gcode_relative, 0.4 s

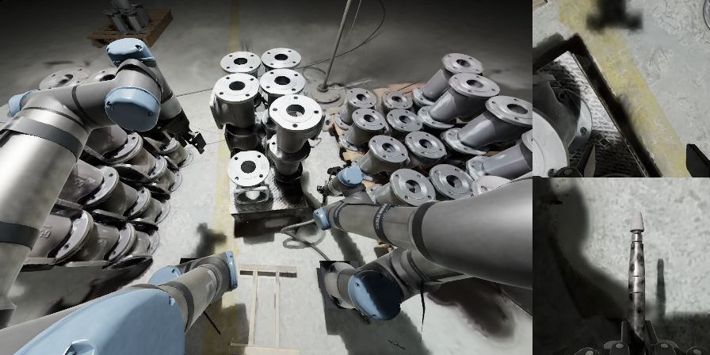R 406 -314 165, 16 -4 -99, -25 -97 0, 16. L 453 293 500, -1 0 -100, 40 92 0, 79. Camera 82 -1 962, 47 2 -88, 2 -100 -1

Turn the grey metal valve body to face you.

T1 G91 G1 X4.0 Y0.1 Z-67.6 A-0.1 B0.2 C-0.1 S0.0
T2 G91 G1 X0.0 Y0.0 Z0.0 A0.0 B0.0 C0.0 S79.3
